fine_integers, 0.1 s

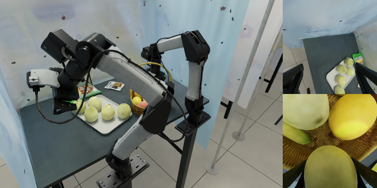R 316 -235 101, 9 -2 -100, 98 20 8, 74. L 167 354 360, 52 40 -76, 85 -32 42, 98. Camera -384 459 719, 62 -53 -58, -65 -76 -1
31603,-23500,10052,19325,23709,570,7429,16683,35362,35997,22959,18185,10939,9806

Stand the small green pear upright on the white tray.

31387,-23476,9863,19399,23801,486,6408,16677,35356,35969,22962,18185,10931,9796
